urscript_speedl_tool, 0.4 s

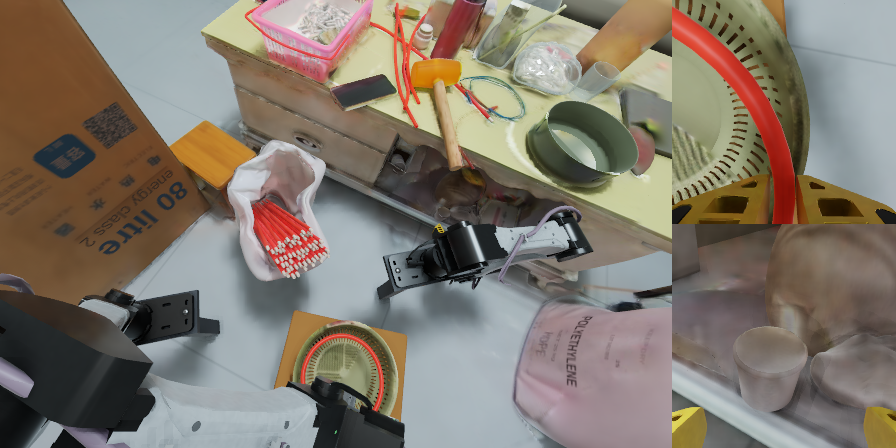R 479 792 351, 0 20 98, 99 -12 2, 70. L 53 576 -153, 15 93 -33, -28 -28 -92, 10. Camera 839, 9 91 40, 100 -10 0

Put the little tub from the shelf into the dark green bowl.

speedl(in_tool([0.001, -0.001, 0.000, 0.00, 0.00, -0.01]), a=5) # right
rq_move(64) # right
speedl(in_tool([-0.001, -0.002, 0.002, 0.00, -0.01, -0.01]), a=5) # left
rq_move(255) # left
